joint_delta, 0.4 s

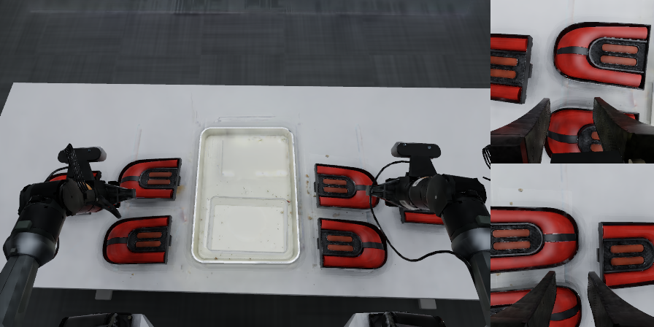R joints -8 70 -44 4 45 -6, 268 -313 153, 37 -3 -93, -7 -100 0, 32. L joints 7 69 -43 -4 45 0, 268 306 150, 37 2 -93, 6 -100 0, 43. Camera 1 -2 856, 43 1 -90, 0 -100 -2

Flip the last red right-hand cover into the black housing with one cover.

R499500504500493500501 L500500500500500500501
